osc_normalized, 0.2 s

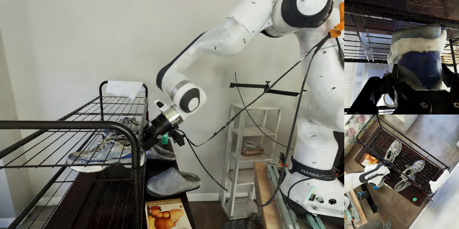R 621 192 208, 60 53 -60, -65 76 1, 72. Camera 288 682 510, 33 -90 -27, -93 -36 5

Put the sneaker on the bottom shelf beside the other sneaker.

[0.004, -0.004, -0.003, -0.003, 0.004, -0.009, 0.14]
